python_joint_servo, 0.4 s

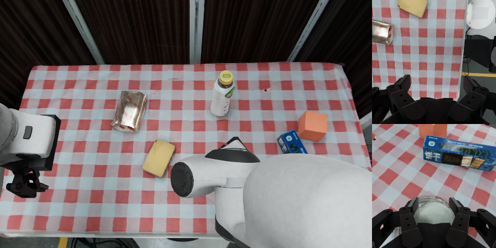R joints 24 4 -6 -156 -75 140 100, 386 -223 85, 30 -57 -77, -86 -51 4, 51. L joints 0 -42 0 -155 0 112 44, 323 248 312, -1 0 -100, -100 -1 1, 85. Camera 172 -54 886, 39 1 -92, 0 -100 -1
right.servo_j([0.425, 0.064, -0.104, -2.724, -1.310, 2.438, 1.744])
right.gripper.move(0.051)
left.servo_j([-0.004, -0.726, -0.001, -2.697, 0.003, 1.962, 0.771])
left.gripper.move(0.085)

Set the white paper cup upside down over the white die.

right.servo_j([0.432, 0.141, -0.099, -2.688, -1.386, 2.462, 1.858])
